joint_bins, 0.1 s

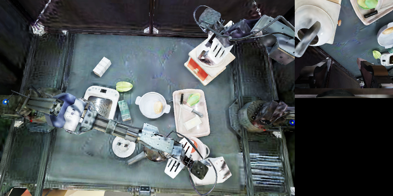R joints -35 -21 20 1 65 -2, 186 -190 248, 24 36 -90, -84 54 -1, 61. L joints -14 49 -34 -12 44 21, -203 -160 33, -27 -46 -85, 86 -52 0, 9. Camera -161 6 799, 29 0 -96, 4 -100 1

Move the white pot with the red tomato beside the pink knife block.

128 128 128 128 128 128 255 129 129 127 128 128 129 0
